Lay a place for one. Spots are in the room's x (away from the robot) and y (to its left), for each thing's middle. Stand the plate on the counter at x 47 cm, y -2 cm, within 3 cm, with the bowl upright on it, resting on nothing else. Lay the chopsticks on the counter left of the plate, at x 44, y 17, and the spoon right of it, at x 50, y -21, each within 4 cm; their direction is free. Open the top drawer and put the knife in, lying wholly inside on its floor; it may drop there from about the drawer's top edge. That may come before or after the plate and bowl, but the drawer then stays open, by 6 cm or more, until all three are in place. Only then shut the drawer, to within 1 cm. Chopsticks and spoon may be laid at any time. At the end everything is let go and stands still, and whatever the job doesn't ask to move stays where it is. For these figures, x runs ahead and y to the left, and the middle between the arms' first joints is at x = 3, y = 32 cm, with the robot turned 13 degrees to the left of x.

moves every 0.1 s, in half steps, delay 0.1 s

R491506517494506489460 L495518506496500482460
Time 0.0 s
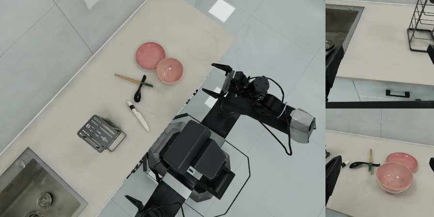C579 R544679318408500539539500592106 L454697188417516554554497584106

R483512534488512479460 L488534514493500465460
R470528562481520459460 L485566519485496438460
R460542582477524444467 L486586521481492421476
R444566581472518431479 L490604510477480409488
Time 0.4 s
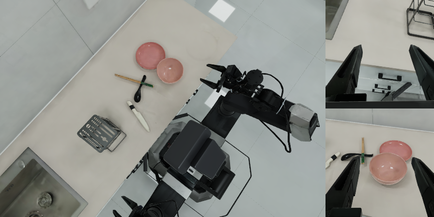C579 R540682326414520547548500588055 L452707191426543552551486585055

R435584576470514422492 L498612504476472404500
R418600538474494418500 L500602480481452414500
R410608514480480419500 L495592458483434422500
R412610482488470426500 L493572439489416437500
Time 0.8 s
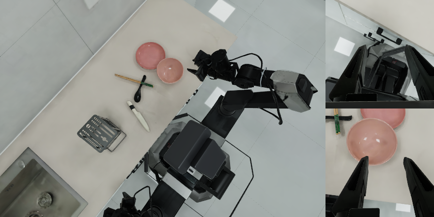C579 R528698338439565545550488586040 L452727189457586528513476596048

R419608467493466429500 L493562429494406447500
R434594455499466440500 L499548427498402458500
R446582456503470449500 L502542425497398464500
R463560463503476462500 L507534428501398469500
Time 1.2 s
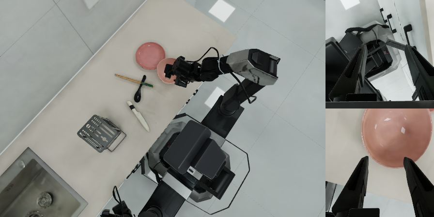C579 R514717333466588533523474594040 L452739176481598503444486582048

R472546471503482472500 L513530432503396472500
R488524484503490485500 L511532449513396472500
R495508494501496494500 L509536465521400471500
L497546490534404469500
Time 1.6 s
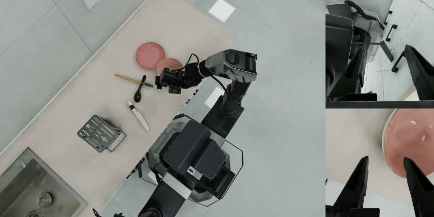C579 R509725328477592531509470595040 L454745165500600502403500524048

L485552509544408468500
L471562531553416464500
L460568546562424462500
L460578566566432458500
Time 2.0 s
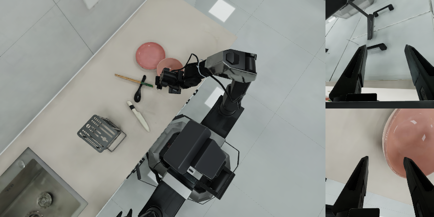C579 R509725328477592531509470595040 L451755170511591539410526466048

L465582578568438454500
L481576580564454455500
L492572575555464457500
L503556559540474464500
